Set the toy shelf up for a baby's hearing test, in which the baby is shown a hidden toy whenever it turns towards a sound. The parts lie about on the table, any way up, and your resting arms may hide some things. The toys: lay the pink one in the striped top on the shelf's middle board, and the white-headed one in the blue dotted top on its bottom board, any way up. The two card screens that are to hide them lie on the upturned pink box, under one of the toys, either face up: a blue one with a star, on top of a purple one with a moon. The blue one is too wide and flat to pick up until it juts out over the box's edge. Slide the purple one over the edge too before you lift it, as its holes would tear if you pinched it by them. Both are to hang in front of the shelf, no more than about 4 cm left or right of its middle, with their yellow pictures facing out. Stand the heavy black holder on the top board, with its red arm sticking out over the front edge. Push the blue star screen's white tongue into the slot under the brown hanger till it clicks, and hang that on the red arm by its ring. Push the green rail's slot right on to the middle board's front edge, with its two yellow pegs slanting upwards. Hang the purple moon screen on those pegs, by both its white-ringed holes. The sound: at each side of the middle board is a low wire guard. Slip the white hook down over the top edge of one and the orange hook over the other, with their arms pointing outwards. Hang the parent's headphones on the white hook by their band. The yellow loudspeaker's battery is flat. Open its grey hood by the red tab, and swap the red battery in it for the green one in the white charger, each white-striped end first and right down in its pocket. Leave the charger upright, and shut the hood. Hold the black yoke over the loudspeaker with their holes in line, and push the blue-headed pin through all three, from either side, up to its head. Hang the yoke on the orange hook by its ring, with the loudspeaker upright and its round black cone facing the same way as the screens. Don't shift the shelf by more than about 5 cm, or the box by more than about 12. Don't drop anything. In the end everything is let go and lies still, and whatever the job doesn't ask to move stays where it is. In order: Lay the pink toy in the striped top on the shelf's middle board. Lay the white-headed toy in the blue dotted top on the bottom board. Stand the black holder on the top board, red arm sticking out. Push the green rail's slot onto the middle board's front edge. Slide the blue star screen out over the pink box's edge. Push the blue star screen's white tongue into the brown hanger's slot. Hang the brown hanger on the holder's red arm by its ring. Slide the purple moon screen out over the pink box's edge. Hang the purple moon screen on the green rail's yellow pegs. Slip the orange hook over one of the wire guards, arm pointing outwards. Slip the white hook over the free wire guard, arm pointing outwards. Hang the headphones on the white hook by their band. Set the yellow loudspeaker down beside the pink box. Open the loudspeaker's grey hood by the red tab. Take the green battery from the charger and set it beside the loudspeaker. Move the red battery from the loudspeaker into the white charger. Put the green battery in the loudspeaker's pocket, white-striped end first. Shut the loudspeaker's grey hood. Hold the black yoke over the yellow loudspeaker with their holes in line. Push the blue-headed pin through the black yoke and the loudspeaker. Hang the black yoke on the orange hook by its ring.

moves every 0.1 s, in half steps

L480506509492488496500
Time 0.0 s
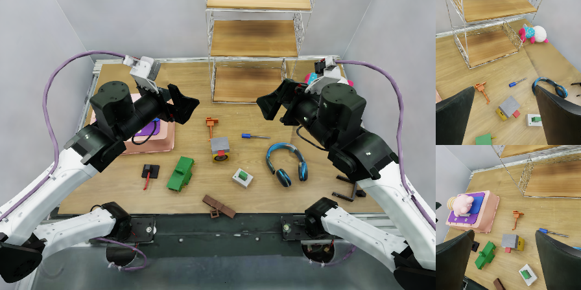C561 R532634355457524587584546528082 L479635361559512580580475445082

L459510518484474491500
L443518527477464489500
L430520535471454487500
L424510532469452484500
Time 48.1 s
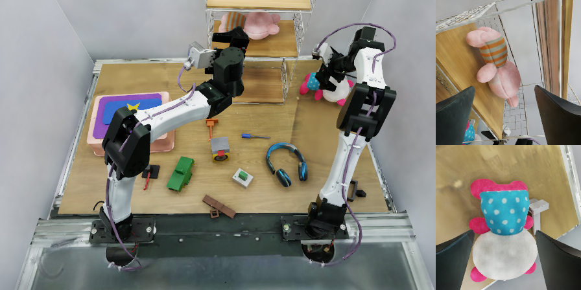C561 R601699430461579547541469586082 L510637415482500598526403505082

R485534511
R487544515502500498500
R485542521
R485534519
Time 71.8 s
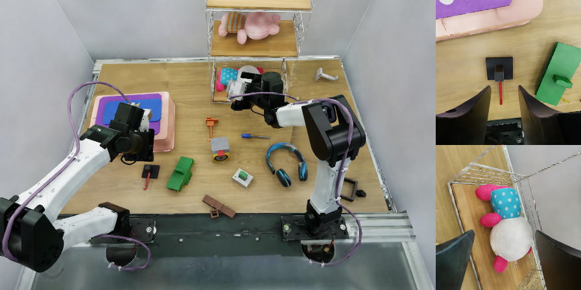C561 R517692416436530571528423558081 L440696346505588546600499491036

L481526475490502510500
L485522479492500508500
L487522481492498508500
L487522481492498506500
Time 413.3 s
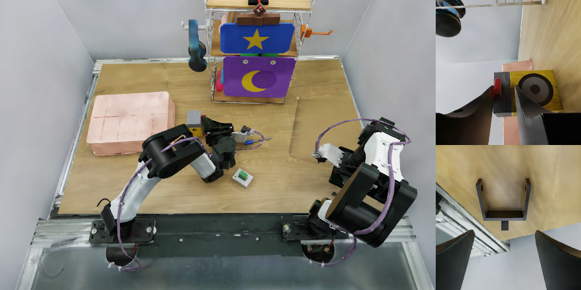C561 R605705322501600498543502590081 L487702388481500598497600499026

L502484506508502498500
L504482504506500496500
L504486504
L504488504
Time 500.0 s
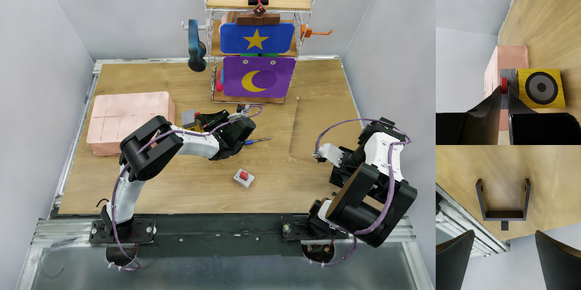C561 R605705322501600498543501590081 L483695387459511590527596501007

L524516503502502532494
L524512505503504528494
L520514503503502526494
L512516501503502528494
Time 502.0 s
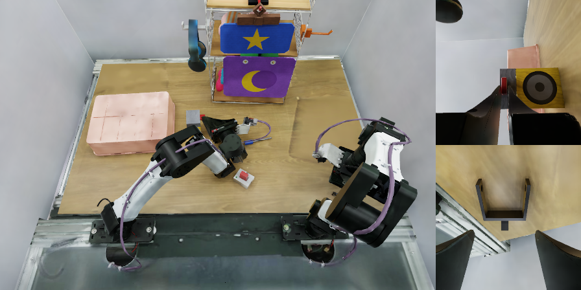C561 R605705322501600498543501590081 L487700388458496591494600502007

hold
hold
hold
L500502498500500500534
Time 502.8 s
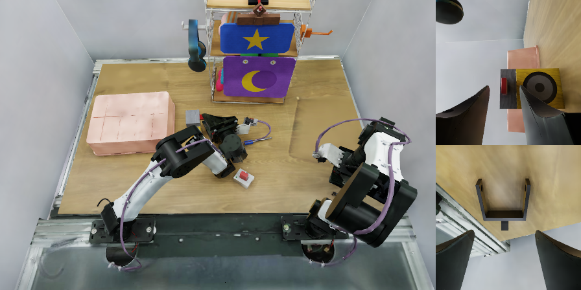C561 R605705322501600498543501590081 L488700388459496591494600502040

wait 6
L508502496492498498500
L516504495486498493500
L522500493480498493500
L518482493487498489500
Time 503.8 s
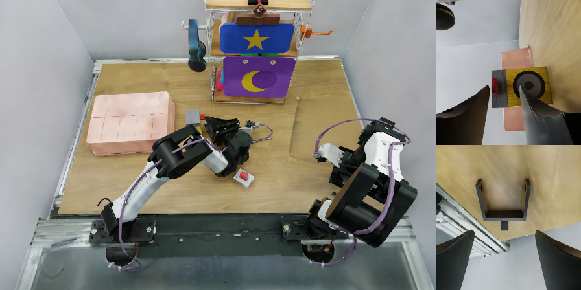C561 R605705322501600498543501590081 L490704388460501592494600496040

L514478493483498485500
L514478491479498483500
L510478490479498485500
L509474484475496483500
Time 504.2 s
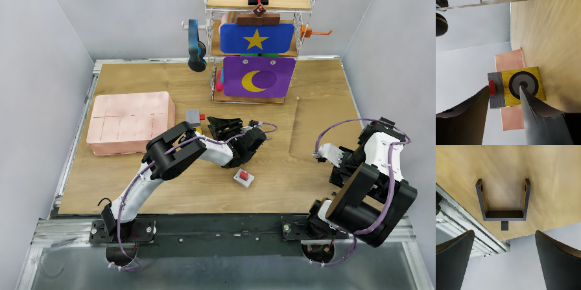C561 R605705322501600498543501590081 L493705387461511592498599488040

L505466480471496481500
L499462480475494483500
L493462482483494487500
L485464483490494494500
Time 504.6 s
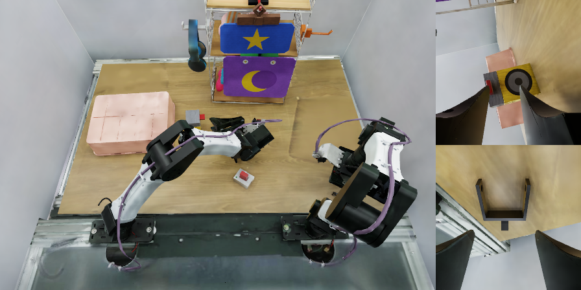C561 R605705322501600498543501590081 L494706386461524589505597476040

L485464489
L492458496
L498454500506498494500
L500452502506498494500
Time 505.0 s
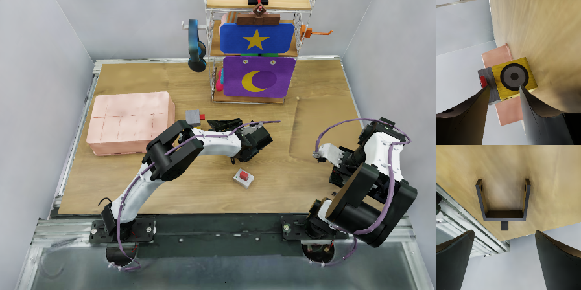C561 R605705322501600498543501590081 L493707384460527588503596472040

L502452502508498494500
L502462502506498496500
L502478502506498498500
L500492502
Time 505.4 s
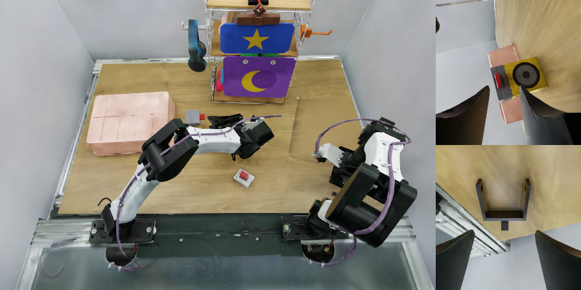C561 R605705322501600498543501590081 L493701385461526588508596475040

hold
hold
hold
hold
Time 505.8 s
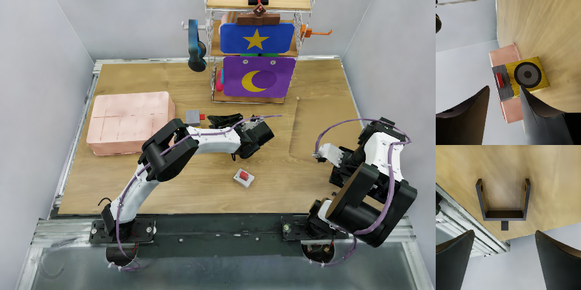C561 R605705322501600498543501590081 L493700385460525588507597476040

L498504500
L500506500
L500506500
L500506500
L500508500
L500506500
L500506500
L500506500
L500506500
L500506500
L500506500
L500506500
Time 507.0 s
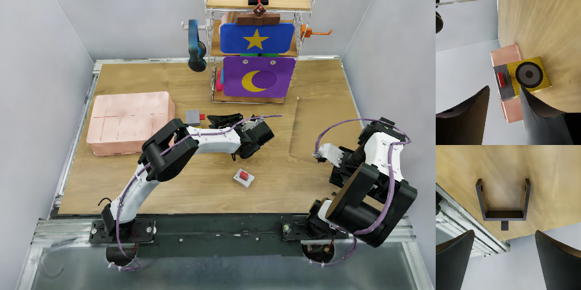C561 R605705322501600498543501590081 L493700385460524588507597476040

L500506500
L500506500
L500506500
L500506500
L500506500
L500504500
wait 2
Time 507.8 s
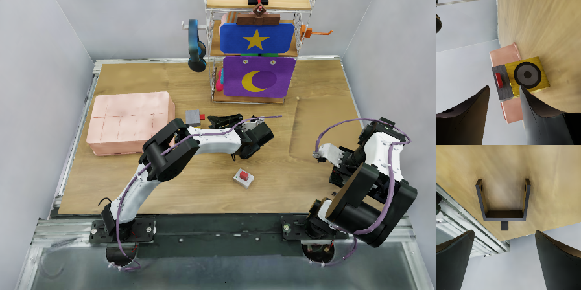C561 R605705322501600498543501590081 L493701385460524588506597476040

hold
R502512500
R504526498
R506538496
R506548494
R510546496
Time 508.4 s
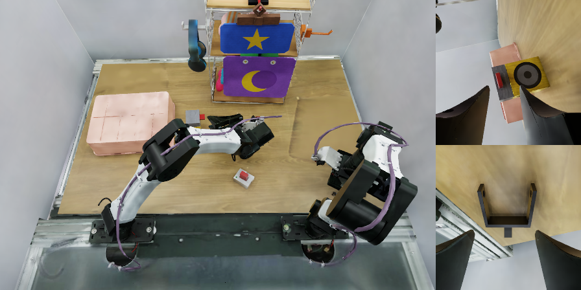C561 R605709321500600496544503590081 L493701385460524588506597476040

R512542501
R512530503504496496500
R512526503504496496500
R510524502
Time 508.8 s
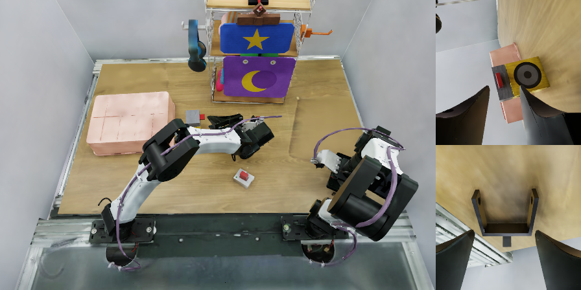C561 R606714321501600498544502590081 L493701385460524588506597476040

R510526500
R508526498
R508526498
R508526498
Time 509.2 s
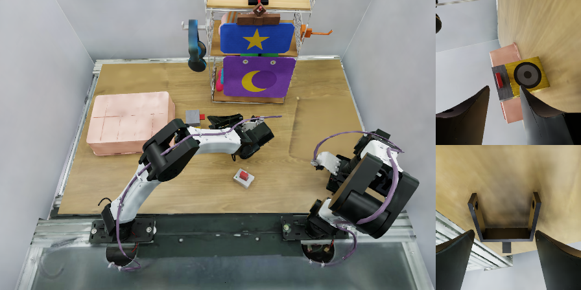C561 R607716320501600498544501590081 L493701385460524588506597476040

R508524500
R504518498
R504512500
R502508498
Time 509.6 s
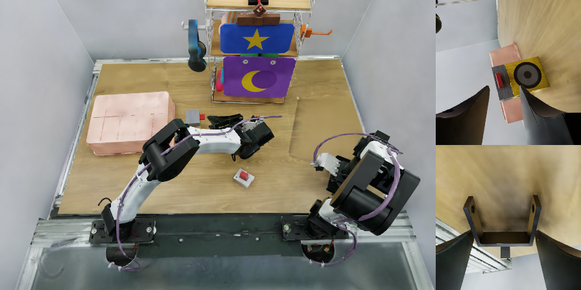C561 R608718321502600498544501590081 L493701385460524588506597476040

R502508498
R500508496
R500506496
R500504498
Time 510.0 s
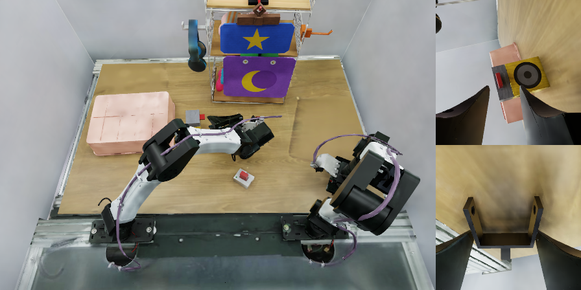C561 R608719320502600498543501590081 L493701385460524588506597476040

hold
hold
R500500500498500500460
R500500498498500500460
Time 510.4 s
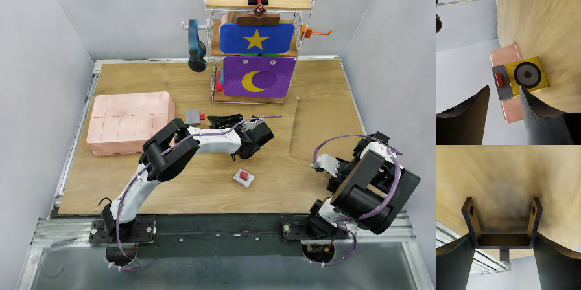C561 R608719320502600498543501591071 L493701385460524588506597476040

R500500498498500500460
R500500500500500500460
R500500500500500500460
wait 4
R502468504502500498490
R506436506504500496490
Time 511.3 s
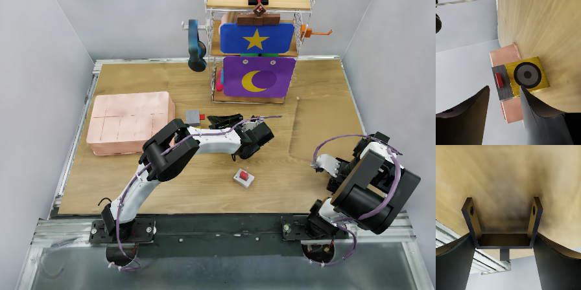C561 R608719320501600498543501591071 L493701385460524588506597476040

R487414517502506498490
R469398529502514498490
R440420533500524502490
R417448528496534506490
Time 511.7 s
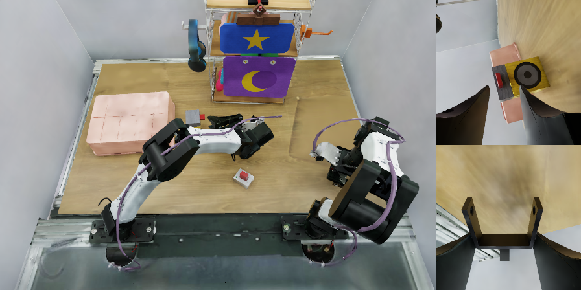C561 R604708326503600500543498590071 L493701385460524588506597476040

R417466520494542506490
R439470515496540504490
R457484516500538502490
R467498516502534500490
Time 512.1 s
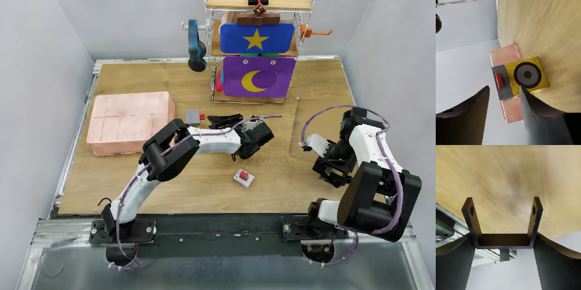C561 R595706329501600497553502585071 L493701385460524588506597476040

R469506519502528500490
R473510523504524498490
R479510521506520498490
R483508521506518498490
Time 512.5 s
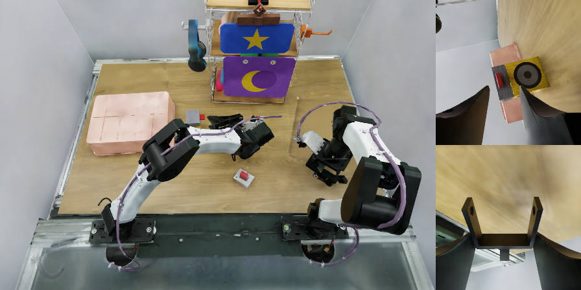C561 R590708331500600496561503579071 L493701385460524588506597476040

R483508517504516498490
R483510513504514498490
R483510513504512498490
R485508511504512498490
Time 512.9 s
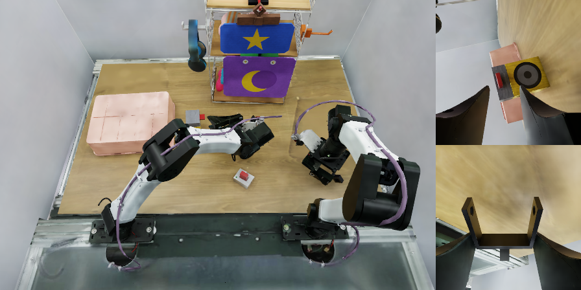C561 R588709332500600497564502576071 L493701385460524588506597476040

R490506510504510498490
R494504508502508498490
R496500506502506498490
R498500506
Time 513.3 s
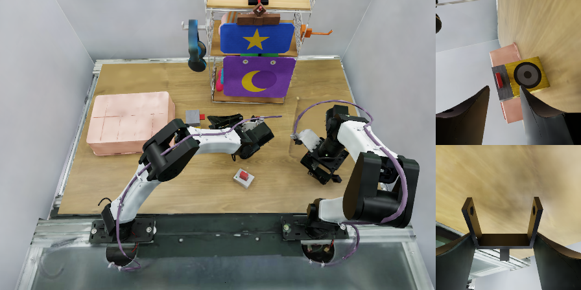C561 R588710333500600497566502575071 L493701385460524588506597476040

R498498506
R498498506
R498498506
R498498504
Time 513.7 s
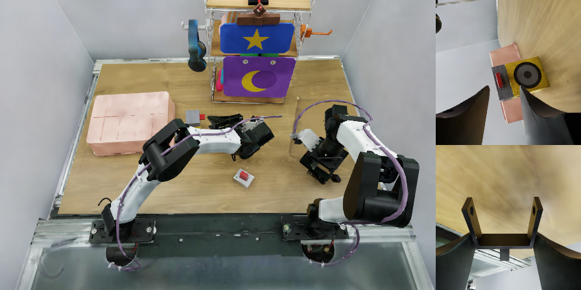C561 R587710333501600497567501574071 L493701385460524588506597476040

hold
hold
hold
hold
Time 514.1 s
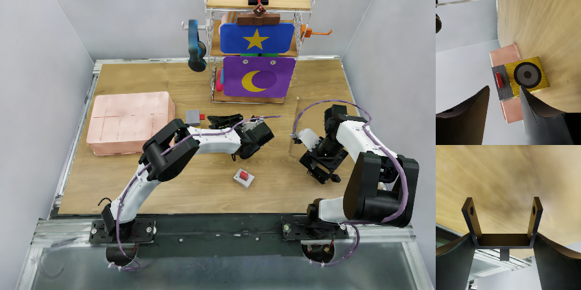C561 R587710333501600498568501574071 L493701385460524588506597476040

R502512502
R502522502
R502532500502500502490
R500534496
R500532498
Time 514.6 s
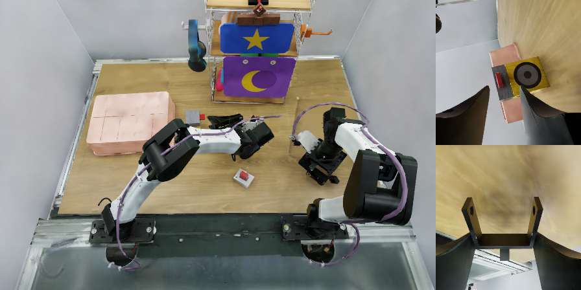C561 R587714333501600498568500574071 L493701385460524588506597476040

R500526502
R500524502
R500524500
R500524498
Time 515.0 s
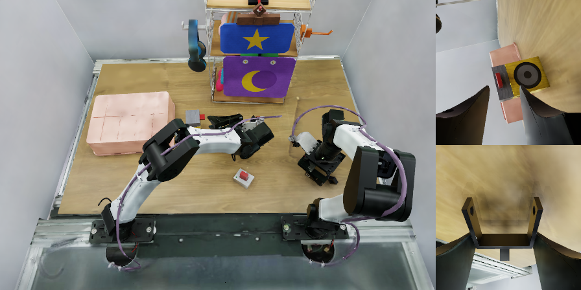C561 R587716334501600499568500574071 L493701385460524588506597476040

R498520498
R498514496
R498510496
R500508496
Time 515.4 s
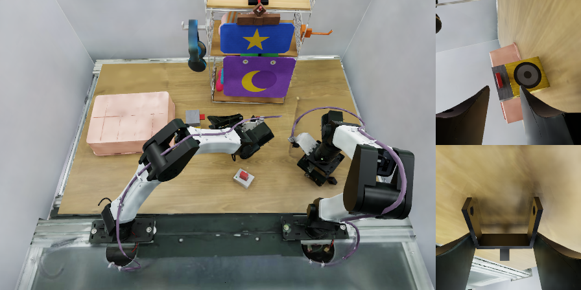C561 R587718334501600500568499574071 L493701385460524588506597476040

R498506494
R498506494
R498506494
R498506494
